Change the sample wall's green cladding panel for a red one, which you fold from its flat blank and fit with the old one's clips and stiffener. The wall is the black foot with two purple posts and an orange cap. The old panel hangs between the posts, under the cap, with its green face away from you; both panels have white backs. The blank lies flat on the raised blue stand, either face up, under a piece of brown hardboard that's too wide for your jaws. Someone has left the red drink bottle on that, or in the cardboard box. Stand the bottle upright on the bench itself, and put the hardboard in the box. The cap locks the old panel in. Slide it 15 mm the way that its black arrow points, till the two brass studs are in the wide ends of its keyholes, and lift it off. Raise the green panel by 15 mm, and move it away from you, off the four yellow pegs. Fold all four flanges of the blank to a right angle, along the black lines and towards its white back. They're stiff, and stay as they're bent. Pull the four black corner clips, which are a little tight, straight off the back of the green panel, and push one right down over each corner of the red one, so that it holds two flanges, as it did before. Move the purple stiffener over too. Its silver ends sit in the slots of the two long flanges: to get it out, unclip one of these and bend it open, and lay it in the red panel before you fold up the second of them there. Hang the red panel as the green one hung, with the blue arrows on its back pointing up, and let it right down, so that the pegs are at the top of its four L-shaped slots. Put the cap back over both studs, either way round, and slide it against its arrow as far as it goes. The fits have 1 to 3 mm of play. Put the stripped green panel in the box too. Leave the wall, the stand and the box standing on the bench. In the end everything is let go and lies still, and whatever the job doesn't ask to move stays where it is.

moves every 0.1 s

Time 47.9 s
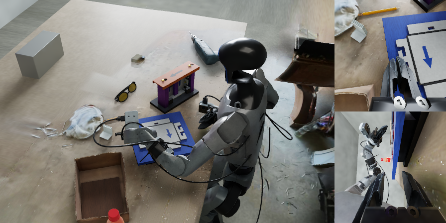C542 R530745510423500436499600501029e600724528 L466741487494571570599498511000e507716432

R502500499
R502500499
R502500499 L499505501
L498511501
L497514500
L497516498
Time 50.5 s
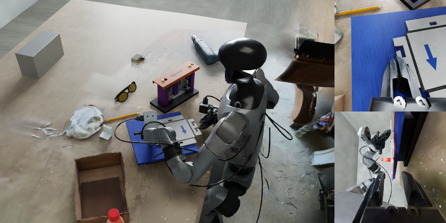C542 R530745510423499436500600500029e601724528 L482745493494571570599498510000e513723432

L499478497
L498480497
L499490497
L499497497
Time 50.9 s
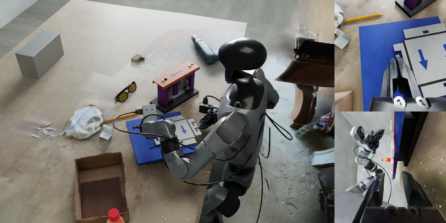C542 R530745510423499436500600500029e601724528 L482739493494571570599498510000e510720433

L500501497
L499501497
L499501497
L499502497
L499502498
L498502498
L498502497
L498502497
L498502498
L498502498
L498502497
L499502498
L499502498
L498502498
L499502498
L499502498
L498502498
L499502498
L499502498
L498502498
L499502498
L499502498
L498502498
R495499497500499500495 L499502498
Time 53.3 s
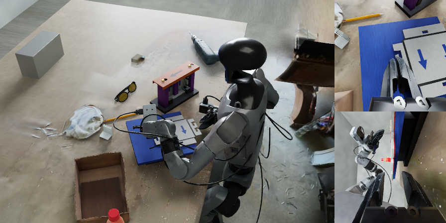C542 R530745510423500436500600500028e600724528 L482738493494571570599498510000e510720432

R491499493500498500495 L499502498
R487499490500498500495 L498502498
R487499490500497500500 L499502498
R488499490 L499502498
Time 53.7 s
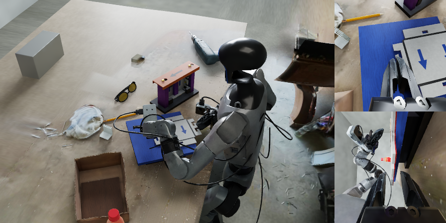C542 R526744507425500434500600500024e598726528 L482738493494571570599498510000e510720432

R489500491500497500500 L498502498
R493500494 L499502498
R496500497 L499502498
R499499498 L498502498
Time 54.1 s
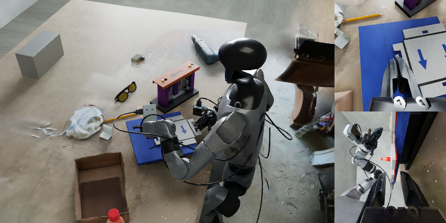C542 R524745505426500433500600500023e596727528 L482738493494571570599498510000e510720432

R499499498 L499502498
R499499499500500500477 L499502498
R499499499500500500477 L498502498
R499498499500500500490 L499502498
